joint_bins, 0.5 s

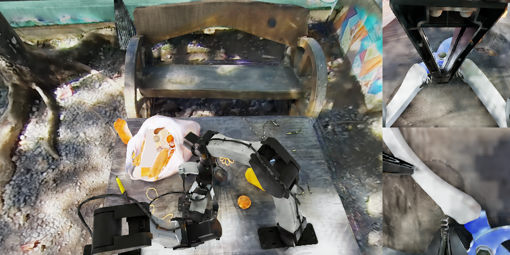R joints 44 118 81 -61 -20 -42, 209 -27 23, -32 16 -93, 94 -6 -33, 5. L joints -86 107 37 16 -57 -50, 164 -16 27, 86 -27 -44, -29 -96 1, 98. Camera -98 24 929, 54 -3 -84, -9 -100 -2

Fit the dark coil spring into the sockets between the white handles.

128 129 130 126 129 127 0 128 128 128 126 128 128 255
